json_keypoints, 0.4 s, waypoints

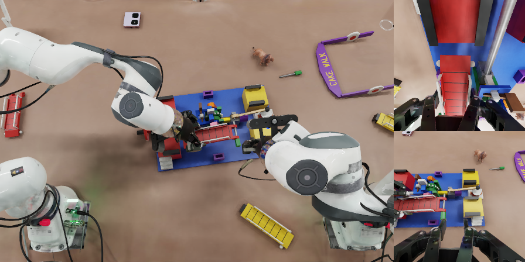R 175 -171 234, 50 4 -87, 14 -99 3, 36. L 227 6 123, 6 -52 -85, 99 14 -1, 52. Camera -94 15 1027, 35 1 -94, 1 -100 -1
{"right": {"points": [115.7, -175.5, 337.8, 171.2, -142.8, 232.7, 179.0, -198.5, 234.6]}, "left": {"points": [219.2, 68.5, 224.7, 262.7, 10.5, 122.4, 191.4, 0.7, 123.1]}}

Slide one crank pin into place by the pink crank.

{"right": {"points": [106.1, -147.5, 317.9, 161.5, -114.9, 212.8, 169.3, -170.5, 214.7]}, "left": {"points": [220.0, 63.1, 228.3, 243.0, 11.7, 121.2, 211.1, 7.2, 121.3]}}
